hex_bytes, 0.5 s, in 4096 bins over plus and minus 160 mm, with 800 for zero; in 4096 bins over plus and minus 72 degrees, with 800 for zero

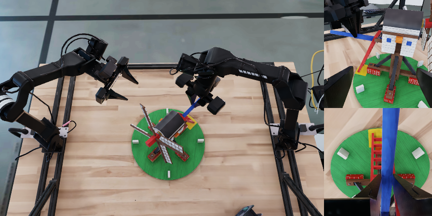R 116 856 404, -16 97 -17, 72 0 -69, 11. L -119 807 438, 86 27 -44, -45 0 -89, 70. Camera 1022, 0 91 41, 100 1 0

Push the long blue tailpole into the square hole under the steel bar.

7D57F8808800800800FFF8008008008008008001F0
